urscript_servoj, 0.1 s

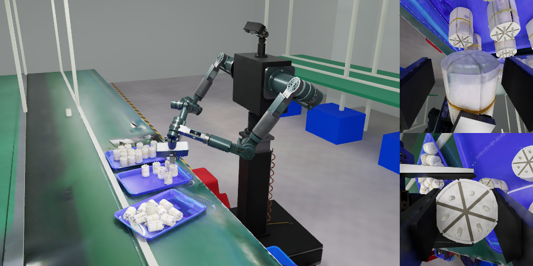R joints -60 81 44 -98 28 63 72, 497 20 155, 48 57 -67, -16 -69 -70, 36. L joints -120 -103 112 -77 -45 95 -112, 500 46 137, -17 -70 -69, 97 -23 0, 57. Camera 950 1675 884, -32 -88 -34, -94 35 0
servoj([-1.0480, 1.4118, 0.7663, -1.7049, 0.4858, 1.0949, 1.2644]) # right
rq_move(139) # right
servoj([-2.0888, -1.7961, 1.9506, -1.3396, -0.7893, 1.6596, -1.9537]) # left
rq_move(73) # left

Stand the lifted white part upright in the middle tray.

rq_move(168) # right
servoj([-2.0998, -1.7353, 1.9720, -1.3936, -0.8379, 1.6845, -1.9840]) # left
rq_move(72) # left
